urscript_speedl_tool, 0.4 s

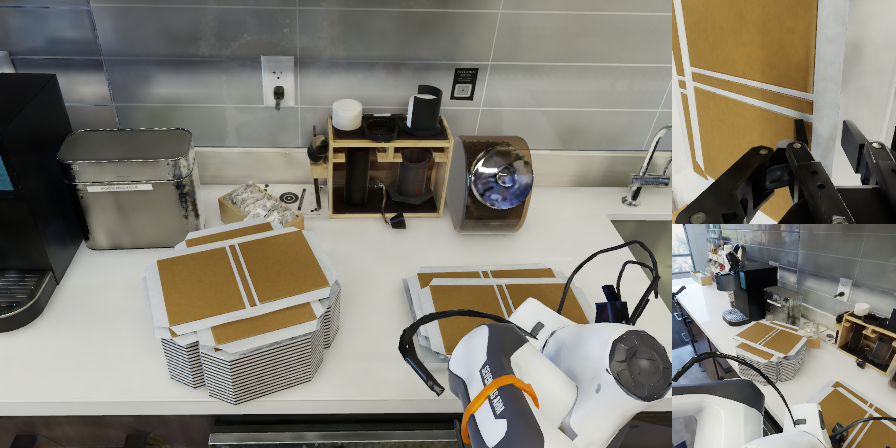R 296 710 572, -3 77 64, 4 64 -77, 32. Camera 777, 1 62 79, 100 -2 0

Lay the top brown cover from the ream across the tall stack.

speedl(in_tool([-0.046, -0.065, -0.059, 0.00, 0.01, 0.01]), a=5)
rq_move(255)
